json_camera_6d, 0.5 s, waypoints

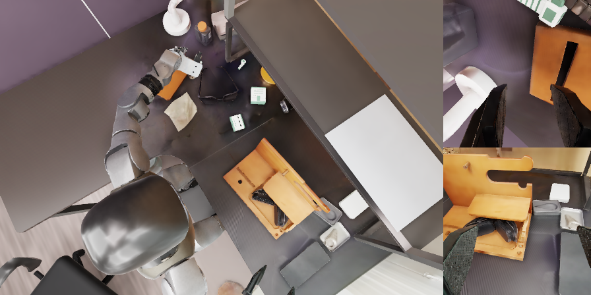R 141 335 621, 58 -71 41, 79 61 -5, 82. L -142 -330 899, 7 -43 90, -44 80 41, 36. Camera 875, 0 -17 -99
{"right": {"position": [0.141, 0.335, 0.621], "rotation": [0.212, -0.351, -0.912, 0.788, 0.613, -0.053], "gripper": 0.082}, "left": {"position": [-0.142, -0.330, 0.899], "rotation": [0.893, 0.431, 0.130, -0.444, 0.795, 0.413], "gripper": 0.036}}

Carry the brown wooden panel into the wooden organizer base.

{"right": {"position": [0.141, 0.335, 0.621], "rotation": [0.212, -0.351, -0.912, 0.788, 0.613, -0.053], "gripper": 0.082}, "left": {"position": [-0.141, -0.324, 0.917], "rotation": [0.890, 0.438, 0.129, -0.451, 0.796, 0.403], "gripper": 0.035}}
